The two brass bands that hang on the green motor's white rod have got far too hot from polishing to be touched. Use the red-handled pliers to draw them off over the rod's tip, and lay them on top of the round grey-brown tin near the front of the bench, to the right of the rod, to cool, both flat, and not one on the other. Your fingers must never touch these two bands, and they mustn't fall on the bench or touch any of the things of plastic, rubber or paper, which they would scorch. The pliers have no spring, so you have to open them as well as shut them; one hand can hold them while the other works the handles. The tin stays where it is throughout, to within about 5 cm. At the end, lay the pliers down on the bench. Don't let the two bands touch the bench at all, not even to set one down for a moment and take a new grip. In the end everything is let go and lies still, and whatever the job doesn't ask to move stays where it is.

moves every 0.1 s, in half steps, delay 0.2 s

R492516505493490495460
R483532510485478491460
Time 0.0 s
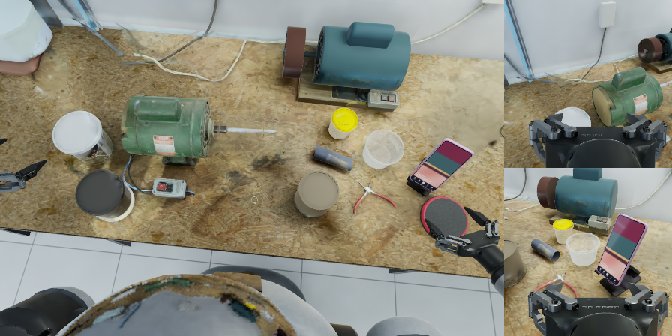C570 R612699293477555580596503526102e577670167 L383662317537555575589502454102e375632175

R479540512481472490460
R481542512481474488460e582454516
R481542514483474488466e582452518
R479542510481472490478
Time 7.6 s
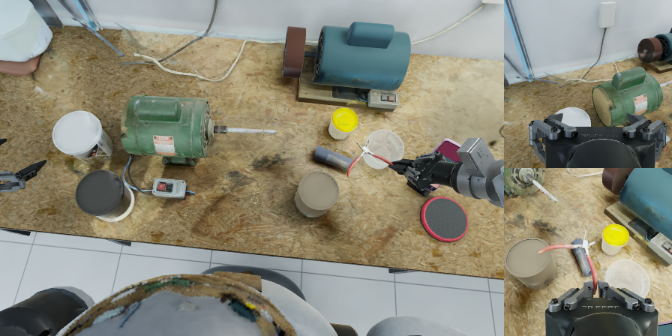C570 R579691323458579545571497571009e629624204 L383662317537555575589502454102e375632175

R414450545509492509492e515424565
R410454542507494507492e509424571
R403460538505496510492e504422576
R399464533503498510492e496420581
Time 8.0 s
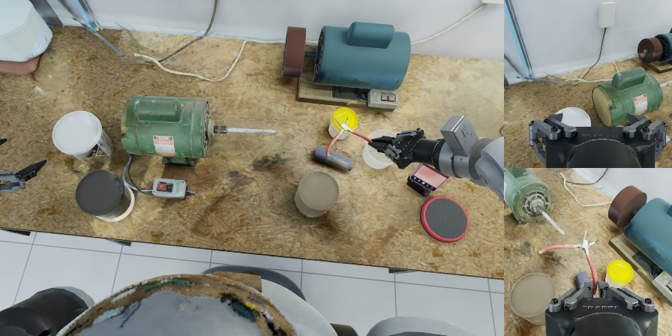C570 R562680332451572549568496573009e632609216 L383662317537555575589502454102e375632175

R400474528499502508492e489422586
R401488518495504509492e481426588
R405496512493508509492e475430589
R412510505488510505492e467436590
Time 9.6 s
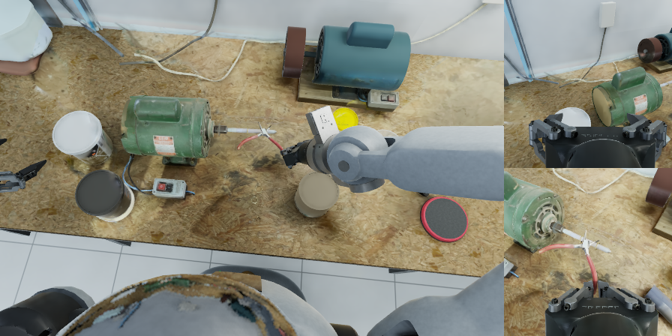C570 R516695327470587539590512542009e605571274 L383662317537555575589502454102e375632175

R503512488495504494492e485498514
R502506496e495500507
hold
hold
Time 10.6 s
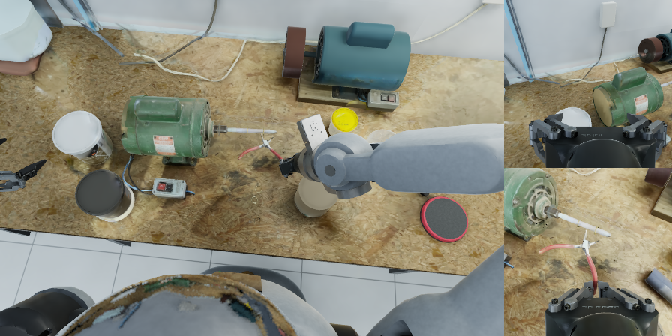C570 R516699323476590536592509538009e600571278 L383662318537555575589503454102e374632176

L548502555508524517500e454500559
L561500568512530521500e447496572
L574498575515534525500e444492584
L589494579517538528500e442488601
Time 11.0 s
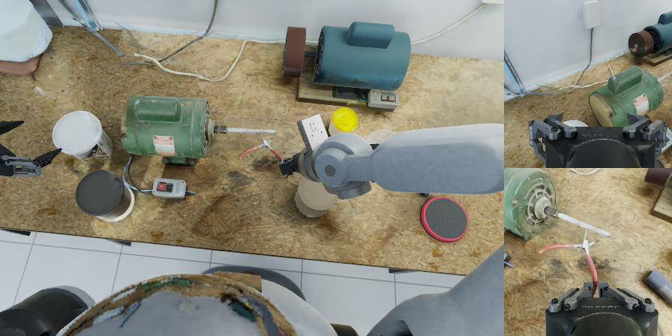C570 R516699323476590536592509538009e600571278 L390662327542556572580515442102e366631186

L605492578521542532500e445482612
L618490574524548534500e450472622
L634488569526552536500e456462635
L643488560528554537500e466452642
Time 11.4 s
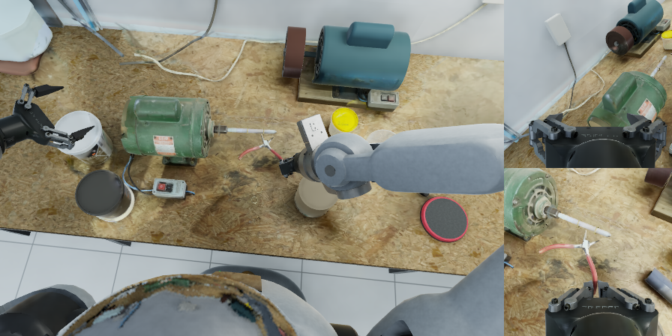C570 R516699323476590536592509538009e600571278 L412660346551556565550543425102e354627211

L651490545528558539500e479442645
L656494530530562541500e493432647
L656498516532564541500e509422646
L652510496530564541500e525416640
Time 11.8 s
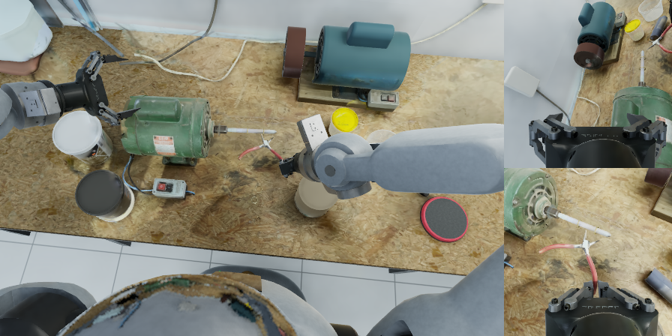C570 R516699323476590536592509538009e600571278 L438658356558558556508565425102e350617236

L645516481531566543500e540406633
L629526467529566545500e555398621
L614538456527566543500e568398610
L593546450525566544500e578396594
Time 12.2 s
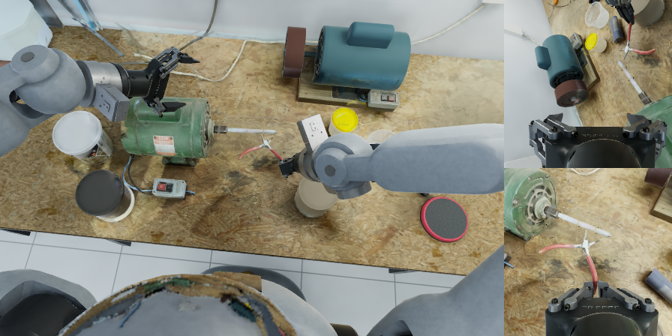C570 R516699323476590536592509538009e600571278 L470659356563566542455574451102e355599264

L571554446523562544500e587398581
L549556447521560544500e593404567
L527558447517556545500e596410552
L509556455514550543500e597418540
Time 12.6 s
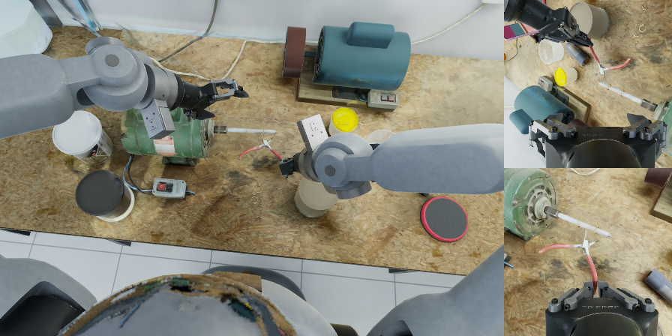C570 R516699323476590536592509538009e600571278 L490670344554581525417556499102e374577284

L494552464512546541500e593426529
L481546470510540537500e588436519
L476538478507534533500e579446510
L472532485507528529500e569456505
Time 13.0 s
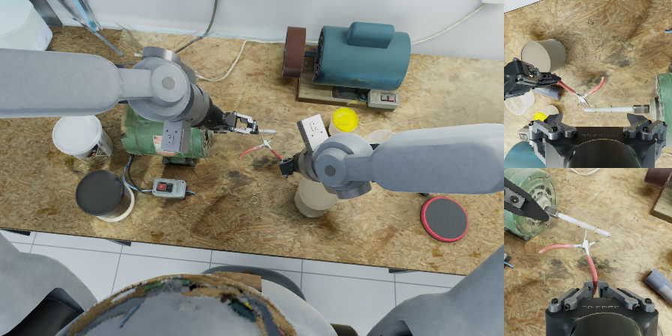C570 R516699323476590536592509538009e600571278 L491679336538591518410531530102e391563291

L475522491504522524500e557466502
L477514494504516518500e540476500
L486508499503508510500e524486500
L494504501e510494499
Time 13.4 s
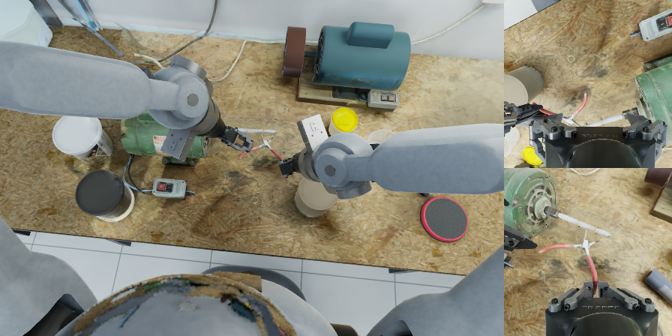C570 R516699323476590536592509538009e600571278 L487685333523596516413513548102e404555293

hold
hold
hold
hold
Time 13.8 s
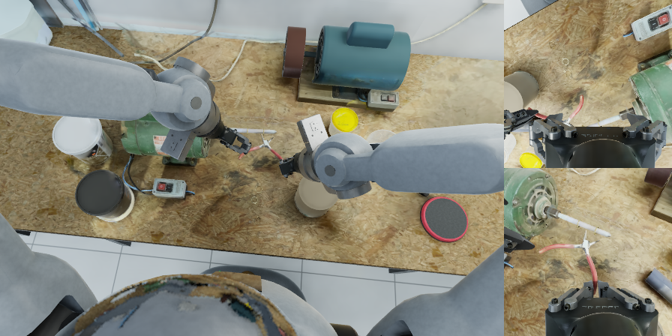C570 R516699323476590536592509538009e600571278 L486686333520597516414510550102e407553293

L510512497494512505460
L521524492491526509460
L530532495489528507460
L530532495489524507460
L522532500492518505467e545516529
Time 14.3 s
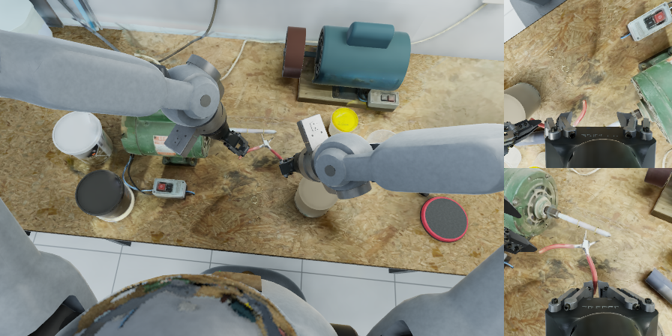C570 R516699323476590536592509538009e600571278 L488690331518598509420509560067e411555296

L520528500496514502479
L508524499496510504492
L506522497496506502500
L508518501
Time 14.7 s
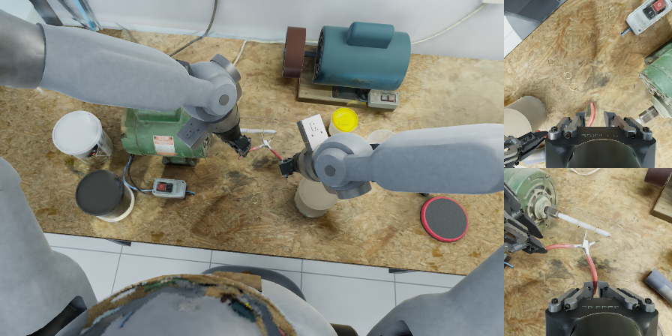C570 R516699323476590536592509538009e600571278 L492696330514599501429509570029e418558302

L506516499
L506512499
L504510500
L504512502
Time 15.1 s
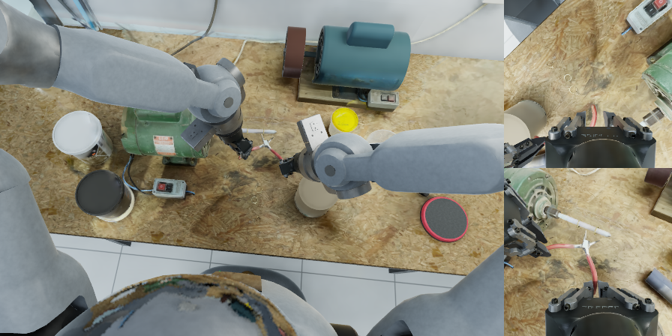C570 R516699323476590536592509538009e600571278 L493699330514599501430510570029e420560304

L504512500
L504510500500502500500
L502506500
hold
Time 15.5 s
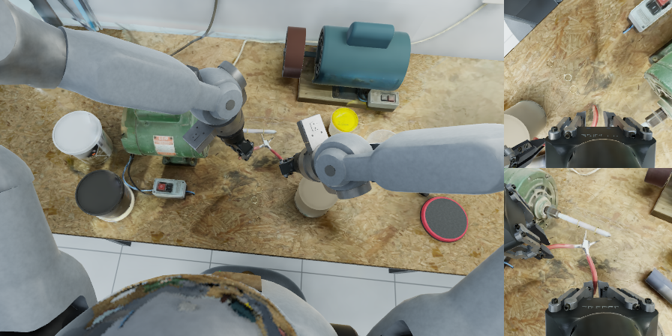C570 R516699323476590536592509538009e600571278 L494701330514599501430510571029e421561305

hold
hold
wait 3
L500500500500500500472
L500500500500500500472
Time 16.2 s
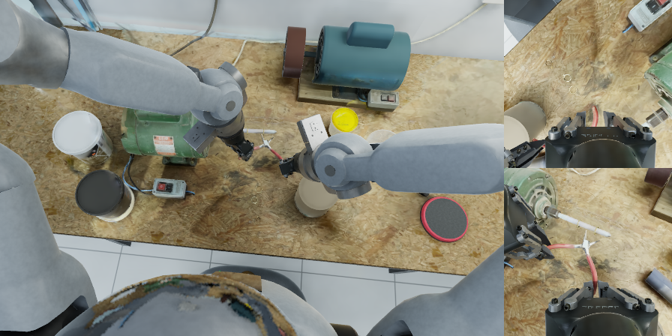C570 R516699323476590536592509538009e600571278 L494701330514599501430510571029e421562305

L500500500500500500482
L500500500500500500492
L500500500500500500492
L500500500500500500492
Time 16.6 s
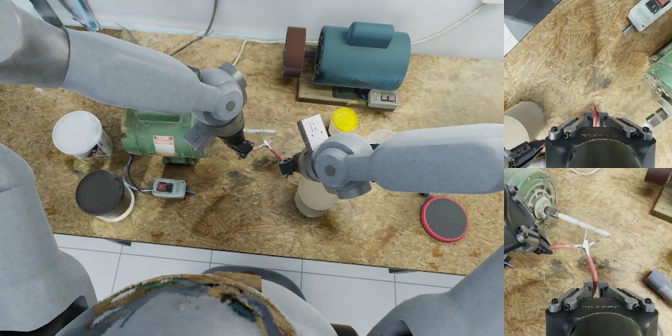C570 R516699323476590536592509538009e600571278 L494701330514599501430510571009e421562305

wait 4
R500500500500500500522
R500500500500500500522
R500500500500500500518
R500500500500500500506
hold
hold
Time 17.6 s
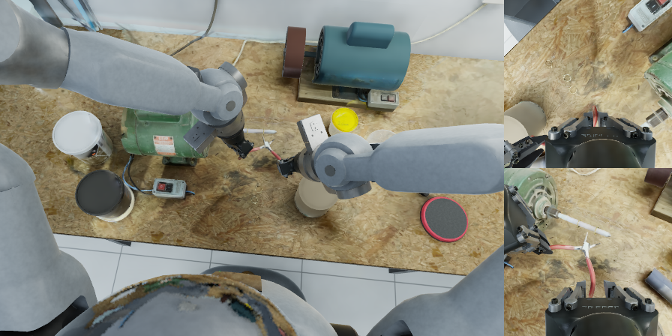C570 R516699323476590536592509538029e600571278 L494701330514599501430510571009e421562305

hold
R500500500491498511500
R498502498482498522500
R509502507480502524500
R509504505480500524500
R509504507478500524500
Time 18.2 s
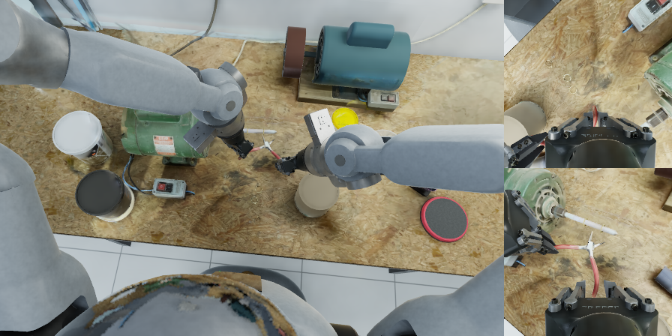C570 R515698322466590527589522539029e604573275 L494701330514599501430510571009e421562305

R509506505478502524500
R509504507478502524500
R506506503478500524500e503514506
R507506507480500524500e492510517
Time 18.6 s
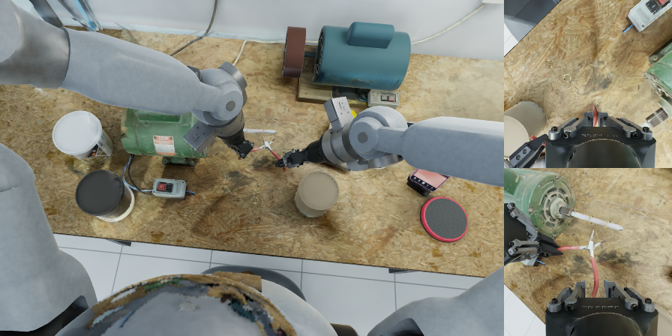C570 R515698322449585513583544535029e610579272 L494701330514599501430510571009e421562305

R508508503478500522500
R508510503478500522500
R506508503478500524500
R504506504478500524500e472514539
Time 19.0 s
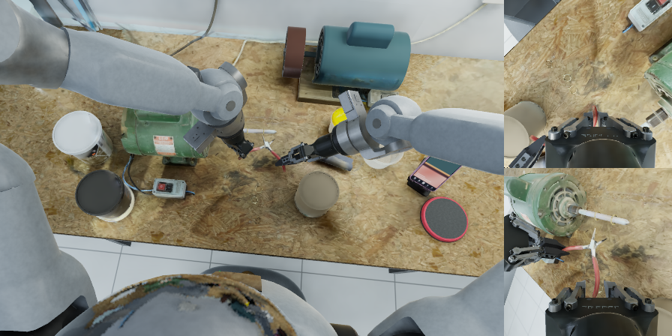C570 R515698322432574498571566526029e609583276 L494701330514599501430510571009e421562305

R505506506478500524500e461508548
R508512503478498520500
R508514501478500520500
R504510502478500522500e468538543
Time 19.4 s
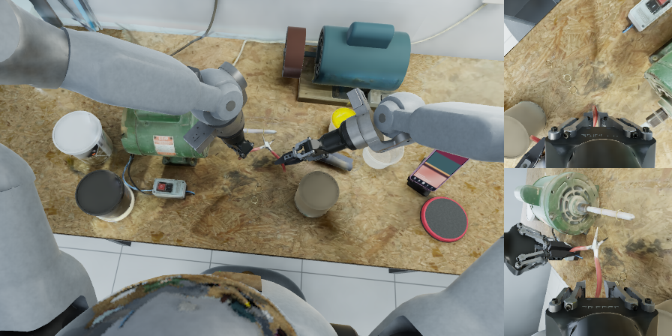C570 R515697322420558486556581515029e605588283 L494701330514599501430510571009e421562305

R500508502478498524500e457538551
R506514501487498511500
R508514499
R504502500
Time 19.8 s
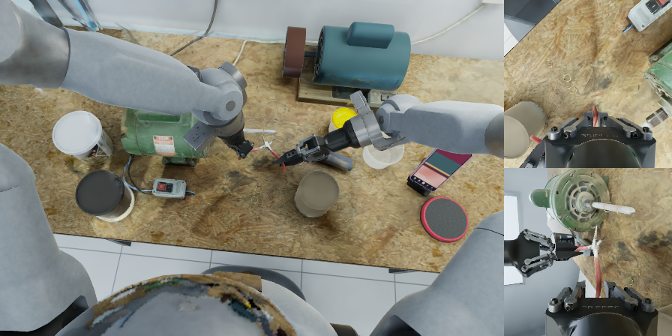C570 R515699323412543479543590504029e600595289 L494701330514599501430510571009e421562305

hold
hold
R499502494502504498470
R499502490502508498470
R497496486500510498480e490466499
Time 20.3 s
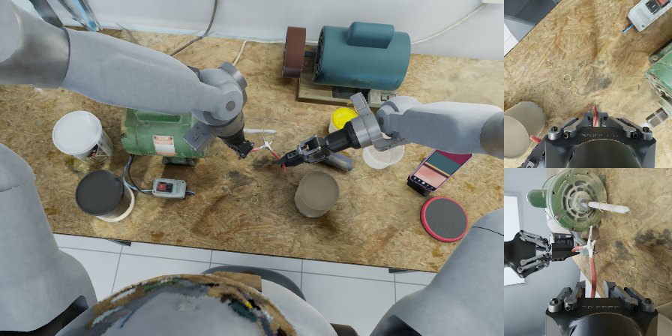C570 R515699323412544480544590504024e600595290 L494701330514599501430510571009e421562305

R499500488500508498493e475464511
R501502490500502498493
R501502492500498498493
R499502494
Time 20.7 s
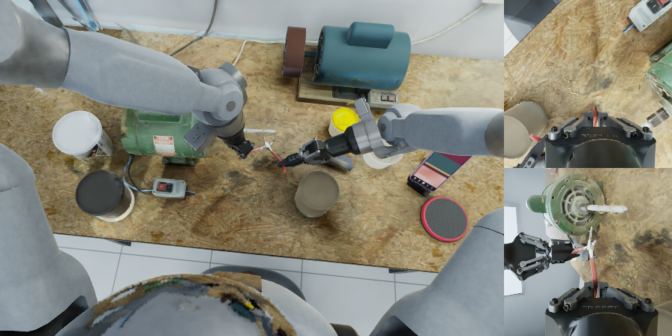C570 R514699322412545486545589503008e598591290 L494701330514599500430510571009e421562305

R499502494
R499502494
R499502494
R499502494
R500502496
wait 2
R498506500496504498493 L502504496496486502492
R494512503492506499493 L503510490492474505492
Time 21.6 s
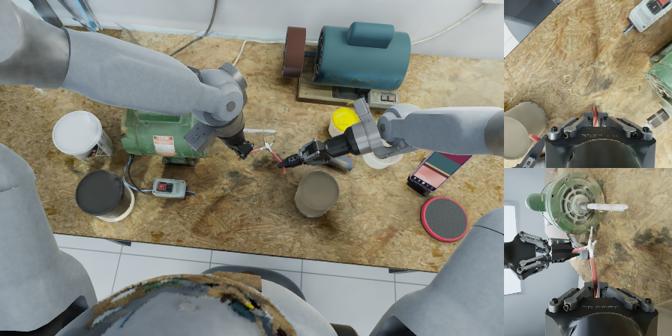C570 R514699321412545485545589503008e597590290 L494701330514599500430510571009e422562305

R492516505490508497493e468496521 L503514492493470507492
R493516507490508497493e458492526 L504514496493470507492
R495516507492506497493 L506512495493470507492e506522516
R495514511492508497493 L506512497493470507492e496530519
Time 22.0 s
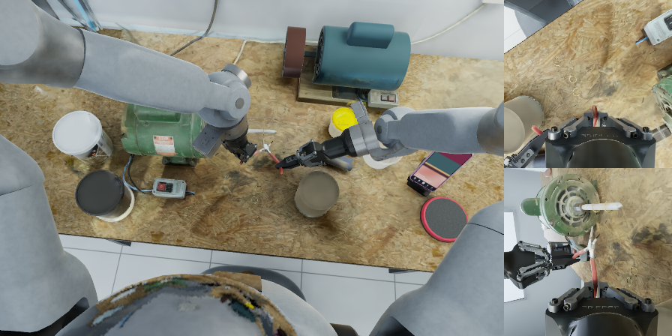C570 R512701322412545486547588495008e594590293 L494704327510599496417511554009e426562306

R497510506494506497493e473494515 L504508500496482502492
R497508506496506498493e470492517 L504506502496484502492
R497508506496504496493 L506506497494480505492e495524513
R499510506494504497493 L506508499496482504492e490530517
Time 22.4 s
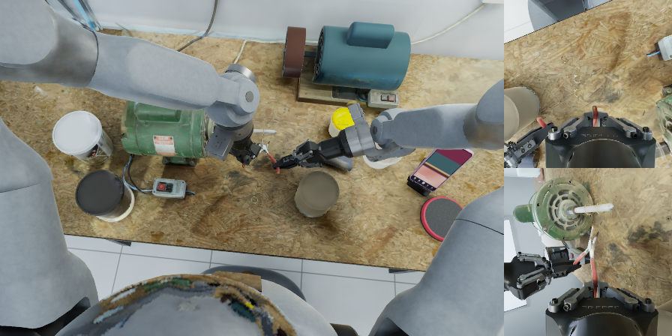C570 R511703323412546488547587489008e589589296 L495706327508599494409510539009e427566309

R499510506494504497493 L506508499496482502492
R497510508496506496493 L506506501496482504492
R497510508496506496493 L506508501494482505492
R498508504e485500508 L504506500496488502492e488532515
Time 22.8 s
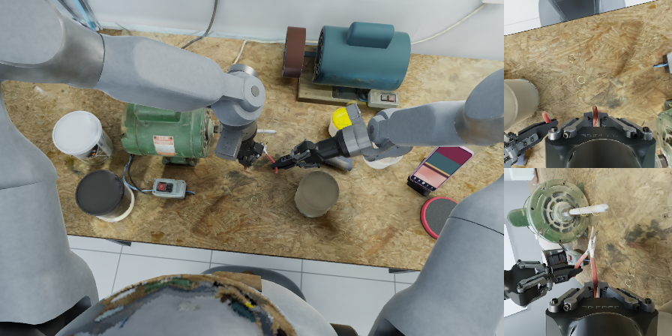C570 R510704323413547488549586484008e586589298 L496707326506599491404508528009e427570311

R500504504e489500507 Le479528512
hold
R500500504 L502498504
R501500506 L502498504
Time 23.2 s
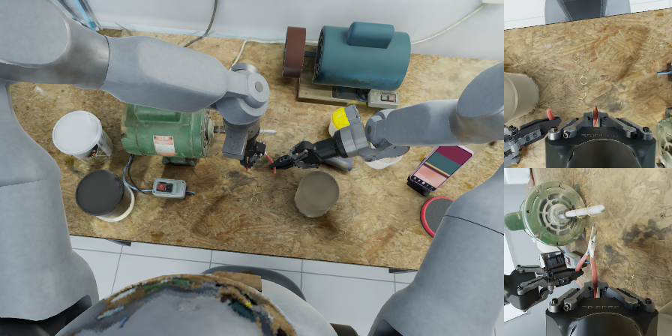C570 R509706323413548488550585482008e584589299 L496708326505599489402507521009e426573313

R501500506 L500498504
R500500504
hold
hold
hold
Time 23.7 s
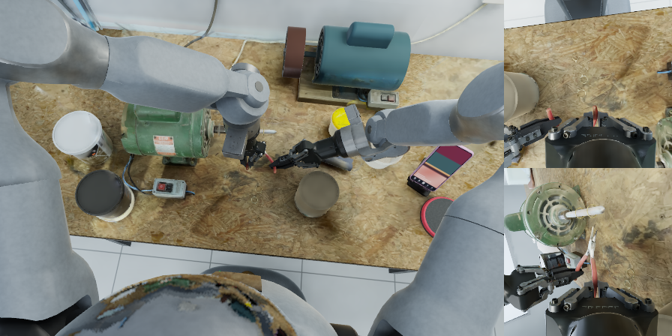C570 R510705324413548489550585482008e584589299 L496708326505599490402507521009e426573313

R501502508 L501500508
R501504514 L501502514
R502506518 L500504518
R500508518 L500506520e487530511
R500510520 L500508520e485536514
R500510520 L502510520498498500492
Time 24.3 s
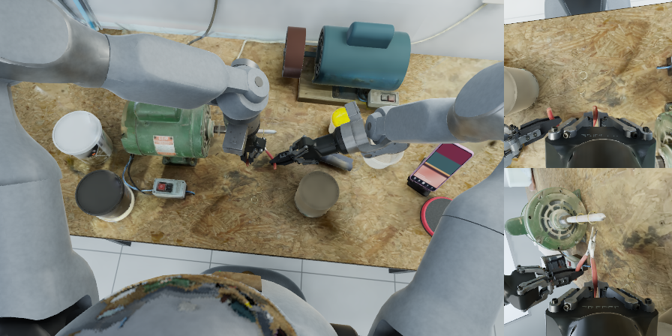C570 R510706328413548489549585482008e583590299 L496708330505599490402507521009e426575313

R501506512 L501506512
R499504510500504498493 L503504510500496502492
R497504508500508496493 L503504508500494504492e497522508
R494504505499510494493 L506504503498492504492e499526510
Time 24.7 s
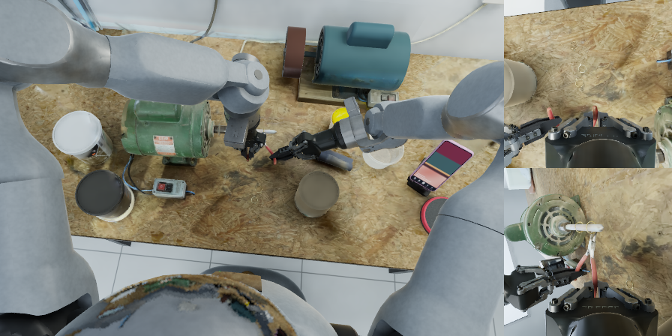C570 R510707331413548490549585481008e582592300 L497710333504599490402506519009e425579315

R494502501499510494493 L510502499498488504492
R496498498500508496493e521488486 L510500497500490504492
R496496496500508496493e528490483 L512498495500492502492
R496496496498506498493 L510498495e495518507
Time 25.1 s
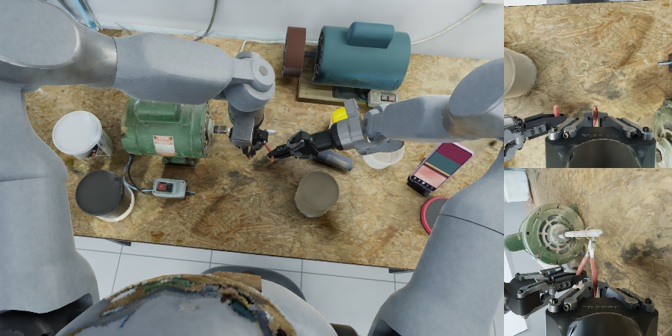C570 R508708332414552496551583478008e583590299 L497710334502600491401503512009e425582316

R494494497 L510498495e493524507
R494494499 L514498495
R494494499e513498493 L514498497
R494494497e513500493 L512498495
